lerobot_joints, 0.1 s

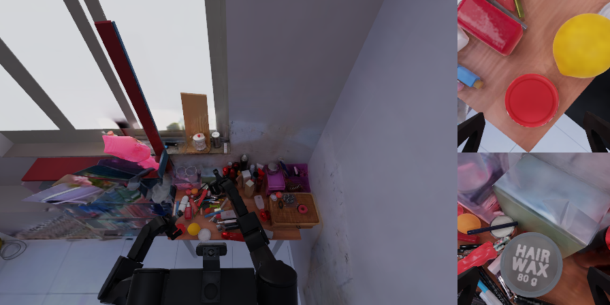R joints -38 -4 24 -62 -14 11 55, 606 31 126, 58 40 -71, 57 -82 0, 99. L joints 5 -40 -14 102 44 -31 -74, 346 260 74, 24 -29 -93, -77 -64 0, 91. Camera -74 -65 1241, 64 1 -77, -1 -100 -2
{"right_j1.pos": -38.5, "right_j2.pos": -4.4, "right_j3.pos": 24.0, "right_j4.pos": -62.0, "right_j5.pos": -13.6, "right_j6.pos": 11.1, "right_j7.pos": 54.5, "right_grip.pos": 99, "left_j1.pos": 4.8, "left_j2.pos": -40.3, "left_j3.pos": -14.0, "left_j4.pos": 102.2, "left_j5.pos": 43.6, "left_j6.pos": -31.3, "left_j7.pos": -74.0, "left_grip.pos": 91}

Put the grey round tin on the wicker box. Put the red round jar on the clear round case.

{"right_j1.pos": -38.7, "right_j2.pos": -4.7, "right_j3.pos": 24.4, "right_j4.pos": -60.5, "right_j5.pos": -13.4, "right_j6.pos": 10.9, "right_j7.pos": 53.2, "right_grip.pos": 99, "left_j1.pos": 4.9, "left_j2.pos": -40.1, "left_j3.pos": -14.5, "left_j4.pos": 101.2, "left_j5.pos": 42.9, "left_j6.pos": -31.9, "left_j7.pos": -72.8, "left_grip.pos": 91}
